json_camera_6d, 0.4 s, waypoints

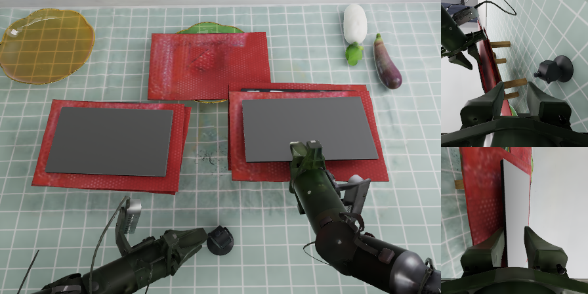R 140 14 721, -14 -58 80, -1 -81 -59, 27. L -41 161 690, 79 -28 55, -30 61 73, 30. Camera 813, -2 -45 -89
{"right": {"position": [0.140, 0.014, 0.721], "rotation": [-0.990, 0.090, -0.108, -0.010, -0.811, -0.585], "gripper": 0.027}, "left": {"position": [-0.041, 0.161, 0.690], "rotation": [0.537, 0.745, -0.395, -0.302, 0.607, 0.735], "gripper": 0.030}}

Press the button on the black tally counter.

{"right": {"position": [0.145, 0.039, 0.701], "rotation": [-0.979, 0.126, -0.160, -0.004, -0.799, -0.601], "gripper": 0.028}, "left": {"position": [-0.001, 0.148, 0.719], "rotation": [0.537, 0.747, -0.393, -0.304, 0.606, 0.736], "gripper": 0.031}}
